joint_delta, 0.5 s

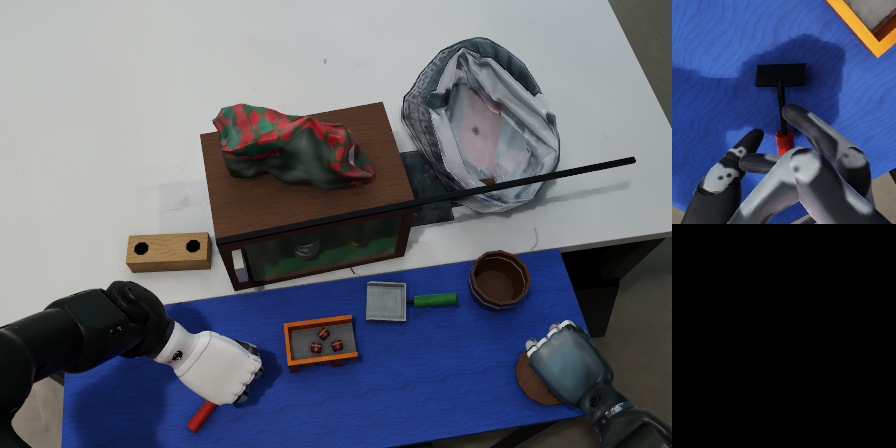R joints -9 -61 33 -39 -71 16 38, 353 -298 67, 14 12 -98, 75 63 18, 29, tips -74 88 152, -81 138 161, -83 101 130, -110 121 131, -97 103 84. L joints -92 42 -132 11 77 -12 56, 386 163 45, 2 16 -99, -73 -68 -12, 32, tips 65 94 155, 69 148 160, 74 111 130, 101 133 132, 88 112 84. Camera 140 38 957, 46 -5 -89, -11 -99 0

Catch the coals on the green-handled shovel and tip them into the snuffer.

R499669455521400514513506t500500500i500499500m500500500 L500500500500500500500499t500500500m500500500
